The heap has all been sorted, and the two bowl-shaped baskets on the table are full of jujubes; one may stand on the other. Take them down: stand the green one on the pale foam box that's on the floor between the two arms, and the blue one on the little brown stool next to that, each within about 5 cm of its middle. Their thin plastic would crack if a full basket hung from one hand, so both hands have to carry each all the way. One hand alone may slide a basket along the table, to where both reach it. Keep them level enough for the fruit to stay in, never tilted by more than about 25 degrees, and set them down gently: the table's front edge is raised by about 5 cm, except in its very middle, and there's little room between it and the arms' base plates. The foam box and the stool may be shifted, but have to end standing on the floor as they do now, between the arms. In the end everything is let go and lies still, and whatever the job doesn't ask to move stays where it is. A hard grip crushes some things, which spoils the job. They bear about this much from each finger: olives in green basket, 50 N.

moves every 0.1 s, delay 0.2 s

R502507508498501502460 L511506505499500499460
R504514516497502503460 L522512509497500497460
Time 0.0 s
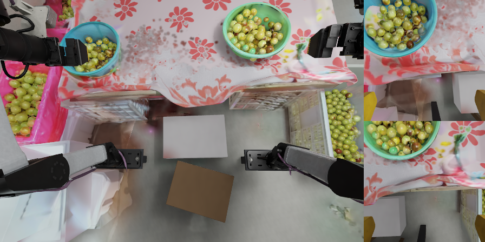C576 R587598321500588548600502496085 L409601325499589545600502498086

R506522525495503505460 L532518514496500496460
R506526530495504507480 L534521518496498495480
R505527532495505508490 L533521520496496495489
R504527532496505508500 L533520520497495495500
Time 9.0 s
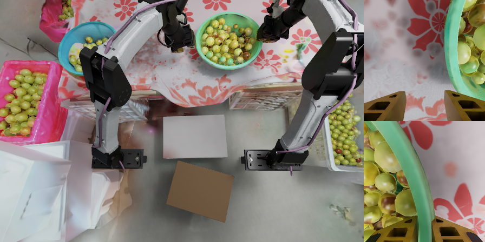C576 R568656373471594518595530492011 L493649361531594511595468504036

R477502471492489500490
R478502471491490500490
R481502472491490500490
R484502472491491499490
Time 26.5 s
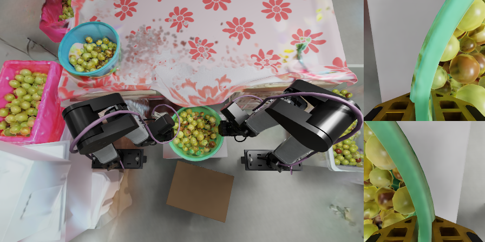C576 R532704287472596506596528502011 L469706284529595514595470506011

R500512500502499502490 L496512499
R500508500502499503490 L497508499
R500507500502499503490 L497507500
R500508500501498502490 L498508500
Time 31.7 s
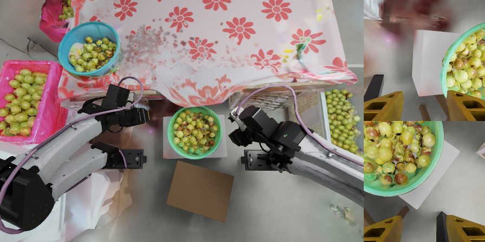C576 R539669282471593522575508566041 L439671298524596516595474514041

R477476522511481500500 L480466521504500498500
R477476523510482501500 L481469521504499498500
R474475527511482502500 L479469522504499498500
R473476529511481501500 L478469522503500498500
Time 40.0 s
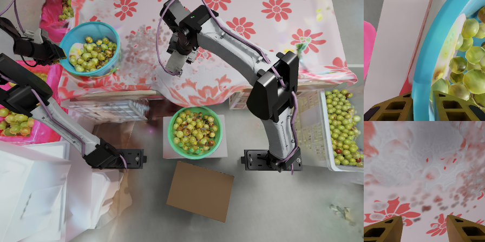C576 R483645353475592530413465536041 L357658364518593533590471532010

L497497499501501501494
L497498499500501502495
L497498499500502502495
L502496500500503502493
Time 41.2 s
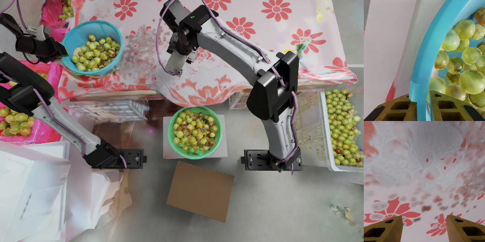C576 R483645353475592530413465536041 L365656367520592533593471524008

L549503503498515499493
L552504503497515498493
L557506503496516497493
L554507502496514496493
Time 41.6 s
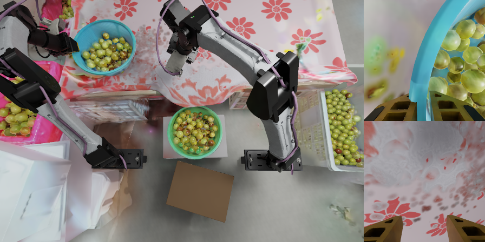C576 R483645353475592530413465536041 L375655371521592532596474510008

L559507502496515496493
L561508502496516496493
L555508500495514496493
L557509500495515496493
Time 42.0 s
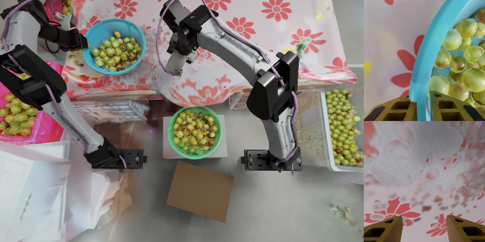C576 R483645353476592530413465536041 L387655374525592529597474498008

L559510501495515496493
L553510501495513496493
L554511501495514496493
L552512501495513496493
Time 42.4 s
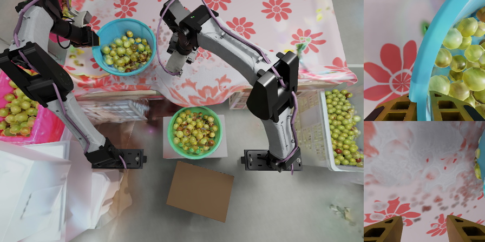C576 R483645353476592530413465536041 L401655377529592525596475485008

L549512500495512496493
L539512498495509496493
L536512497495508496493
L533512496495507496493
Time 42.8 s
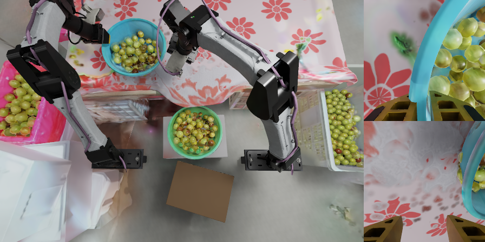C576 R483645353476592530413465536041 L410655379531592522594474477008

L532511497495507497493
L533511497495507497493
L532511496495507497493
L531512495495506497493
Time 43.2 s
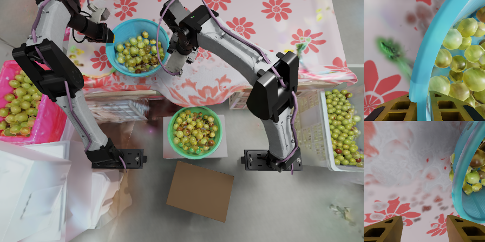C576 R483645353476592530413465536041 L413655380532592521593474474008

L529512495495506497493
L528512496495506497493
L528512496495506497493
L526512495495505497493
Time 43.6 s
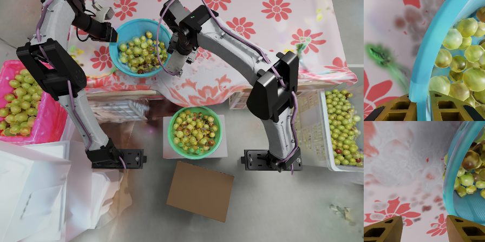C576 R483645353476592530413465536041 L417655380533592520592473471008

L523511495495504497493
L521511494495504497493
L520511494495503497493
L520511494495503497493
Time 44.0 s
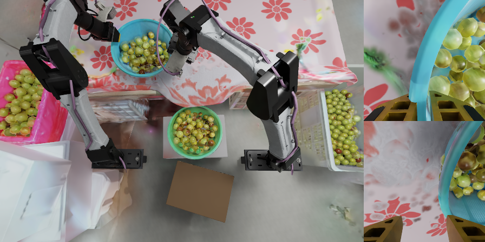C576 R483645353476592530413465536041 L418655380533592519592473470008

L520511494495503497493
L518511495496503497493
L513509496496502498493
L506505497
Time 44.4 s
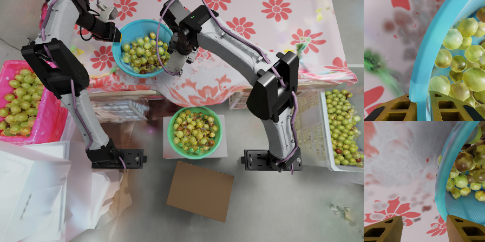C576 R483645353476592530413465536041 L421657380535592517590471468008

L500503498
L497500499
L497499499
L497499499
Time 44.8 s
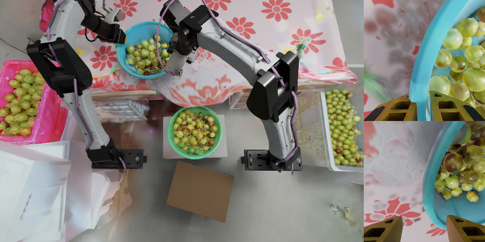C576 R483645353476592530413465536041 L424658379537592514589469468008

L497499499
L497499499
L497499499
L497499499
L497499499
L497499499
L498499499
R498503504502500501500 L498499500
R496507507504500501500 L498499500
R494513510504500501500 L498499500
R492515511504500502500 L498499500
R492511511503500502500 L498499500
R493516509 L498499500
R493517508 L498499500
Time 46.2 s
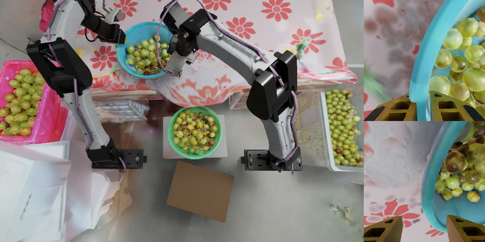C576 R482649355475591532414464536041 L424658379537592514589469468008

R493515508 L498500500
R494513507 L498500500
R495511507
R495509507
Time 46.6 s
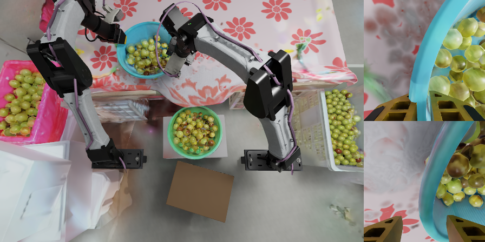C576 R481653356475592532414464536041 L424658379537592514589469468008

R495510507
R494511507
R495509506501499501493
R496506505501499501493
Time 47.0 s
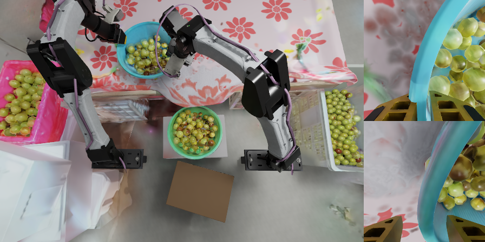C576 R481655357475591532414464536041 L424658379537592514590469468008

R497502504502499501486
R497501504502499501486
R497502503501500501490
R498502502
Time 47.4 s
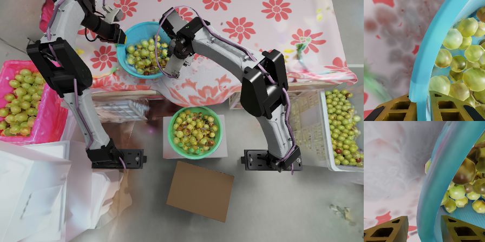C576 R480656357475591532414463536024 L424658379537592514590469468008

R499503501
R500503501
R500502500
R500501500500500500493
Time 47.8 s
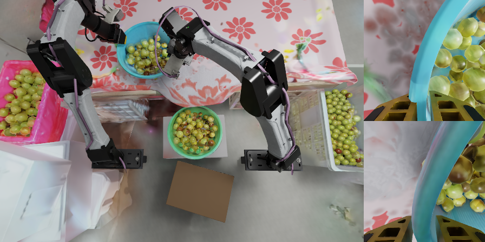C576 R480656358474591533414463535021 L424658379537592514590469468008

R500501500500500500493
R500501499500500499489
R501501499500500499491
R502502498499500499493
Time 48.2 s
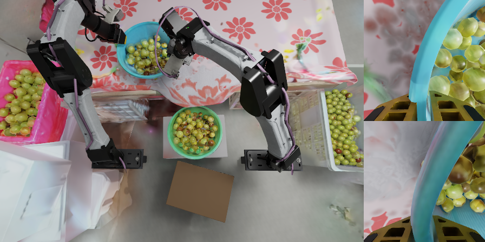C576 R479656358473590534414462535010 L424658379537592514590469468008

R503502498499502499494
R502502498499502499495
R502502498499502499495
R503502499
R503502499
R503502499
R503502499
R503501499
R502501500
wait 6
R501494499 L500493499
R501487499 L500486499
R502472496 L501472496
R504458494 L503458494
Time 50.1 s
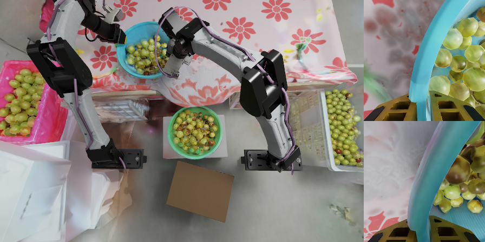C576 R479656358474590534414462534008 L424658379536592514589469467008

R509441486 L509442485502500498493
R515429478503500500492 L515430477504500497493
R521433468504501500492 L519435468505500496493
R525433462506501500492 L522434462506499496493
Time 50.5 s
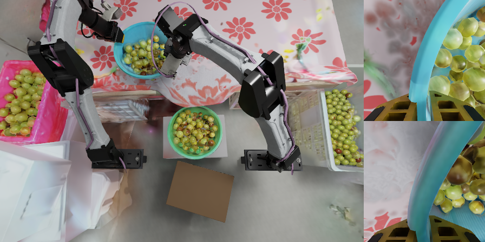C576 R478650352475592528415465539008 L424652374534594507589470467008

R526437461507500501492 L523437460508499496493
R521449478508499500492 L518448476509498496493
R520460481508499500492 L517460478509498496493
R521469478509500500492 L519469477508499496493
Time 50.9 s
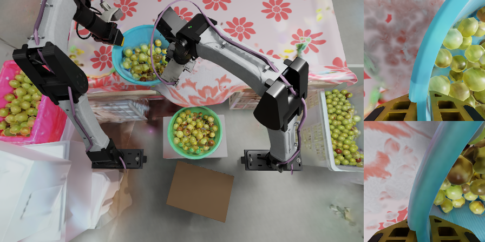C576 R482639339475593527416465541008 L429642363534594505589470465008

R524472469508501500492 L522472469508499496493
R521468479509500500492 L519468478509499496493
R520467481510499500492 L517466478510497495493
R520471480511499500492 L518469476511497495493
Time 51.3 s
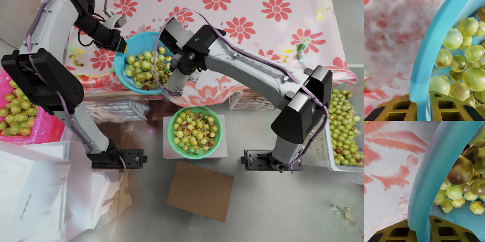C576 R486639328476593526417466543008 L433641353534594502588469464008

R523475470509499500492 L521476467509498495493
R520474478508499500492 L517475476508498495493
R520475480508499500492 L517475477508498495493
R521478479509499499492 L518479475509497495493
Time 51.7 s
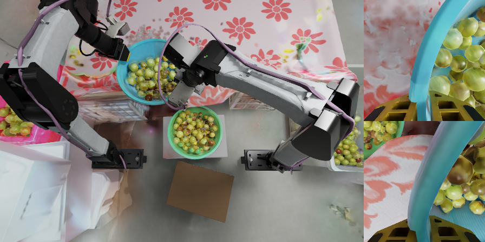C576 R490638317476593528417465544008 L437640343534594504588470462008

R523482470508499499492 L521483465507498495493
R520479478507499500492 L517481474507497495493
R521480479507498500492 L517482475507497496493
R522484478507498499492 L518486473507497495493
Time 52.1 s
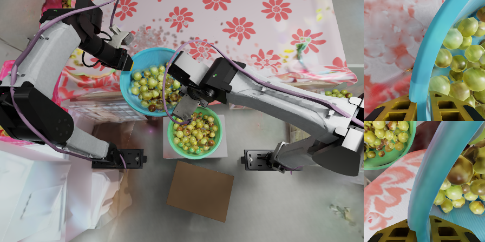C576 R494637307476592530417464544008 L441639333534594505587470461008

R524488469507498499492 L520491464506497495493
R520485478506498500492 L516488474506497496493
R519486479506498500492 L515489474506496496493
R520489479506498499492 L516492472506496496493
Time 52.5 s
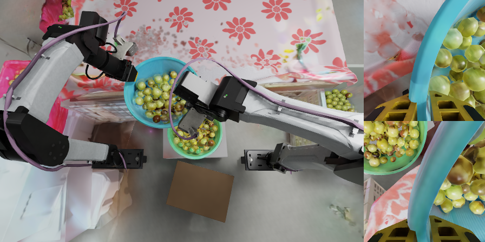C576 R498638297476592531417464543008 L445640323534594506587471461008

R523492470506498499492 L518497464505496495493
R519490479504498500492 L514494473504496496493
R519491480504498500492 L514495474504496496493
R520493478505498500492 L516498472504496496493
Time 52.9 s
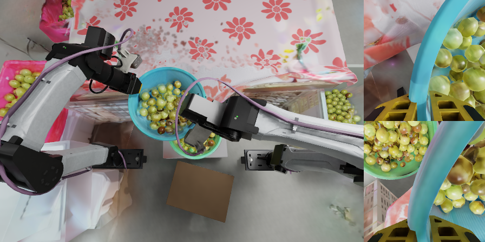C576 R502640287476592532417464542008 L449641312534594508588471462008

R522496470504498500492 L518501463504496496493
R517493479503498500492 L513498472503496496493
R517494480503498500492 L512499474503496496493
R518496478503498500492 L514502472503497496493
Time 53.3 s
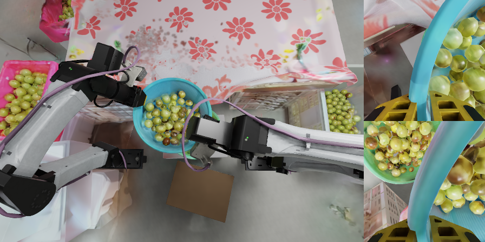C576 R506642277475591533416463540008 L453643302534594509588472462008

R522500469503498500492 L517506463502496496493
R517496478 L512503472502496496493
R516496478 L512504472501496497493
R518498477502498500492 L513505470501496497493
